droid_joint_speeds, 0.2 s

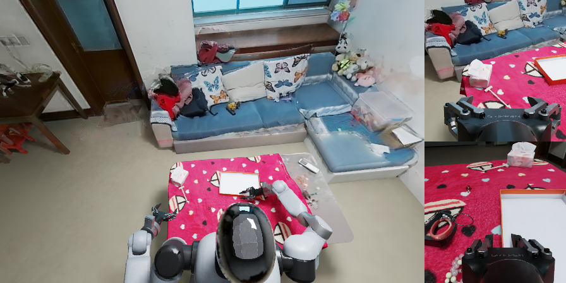R joints -35 55 -22 58 18 11 -62, 470 -101 21, 5 83 -56, 100 -7 -1, 34. L joints 128 -71 -75 -135 -28 30 30, 308 351 237, 80 -20 -57, -26 -97 -2, 102. Camera -107 60 1356, 63 3 -78, 3 -100 -2

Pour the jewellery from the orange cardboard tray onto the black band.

[0.00, -0.25, 0.08, 0.35, 0.11, -0.19, -0.09, 0.65, 0.00, 0.00, 0.00, 0.00, 0.00, 0.00, 0.00, 0.00]
